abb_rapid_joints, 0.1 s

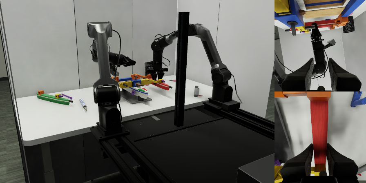R joints 18 122 -88 0 62 18, 386 -182 71, -3 2 -100, -2 -100 -2, 26. L joints -14 115 -75 -89 62 -47, 388 -6 209, 11 -95 -28, 99 7 15, 31. Camera -816 626 453, 84 -46 -29, -49 -87 -1
T_ROB_R: MoveAbsJ [17.8,121.6,-87.6,0.2,62.2,18.5], vmax, fine, tool0;
T_ROB_R: g_MoveTo 26.0;
T_ROB_L: MoveAbsJ [-14.3,115.3,-75.0,-89.4,62.1,-46.9], vmax, fine, tool0;
T_ROB_L: g_MoveTo 30.9;

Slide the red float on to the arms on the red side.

T_ROB_R: MoveAbsJ [19.4,122.3,-88.6,0.3,62.2,18.8], vmax, fine, tool0;
T_ROB_R: g_MoveTo 0.0;
T_ROB_L: g_MoveTo 31.5;
